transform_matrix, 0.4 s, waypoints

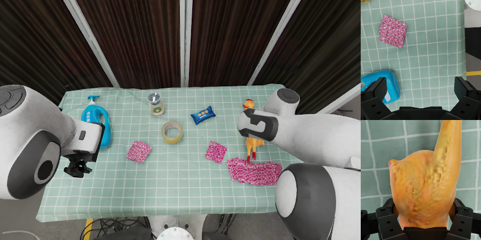R 555 -346 31, -1 0 -100, 1 100 0, 58. L 331 254 317, 1 1 -100, -100 1 -1, 85. Camera 198 -37 890, 42 5 -90, 8 -100 -2
right matrix: -1.000 0.009 -0.007 0.555 0.009 1.000 -0.003 -0.346 0.007 -0.003 -1.000 0.031; gripper: 0.058
left matrix: -0.010 -1.000 0.007 0.331 -1.000 0.010 0.013 0.254 -0.013 -0.007 -1.000 0.317; gripper: 0.085

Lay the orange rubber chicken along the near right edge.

right matrix: -1.000 -0.020 -0.007 0.550 -0.020 1.000 -0.003 -0.348 0.007 -0.003 -1.000 0.064; gripper: 0.018
